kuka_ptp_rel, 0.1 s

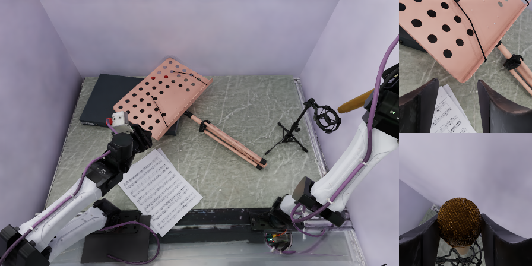R joints -37 80 131 -65 18 23, 220 -520 533, 55 -81 -22, -82 -47 -32, 47. L joints -34 45 30 -7 -26 -33, 273 188 196, 94 -11 -34, 3 -93 37, 47. Camera -178 7 959, 51 -3 -86, -2 -100 2

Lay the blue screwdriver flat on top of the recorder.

R: PTP_REL {A1 0.00, A2 -0.03, A3 -0.11, A4 0.11, A5 0.00, A6 -0.04}
R: GRIP(3.3)
L: PTP_REL {A1 0.91, A2 -0.68, A3 0.25, A4 -2.64, A5 -0.59, A6 -1.30}
L: GRIP(43.1)
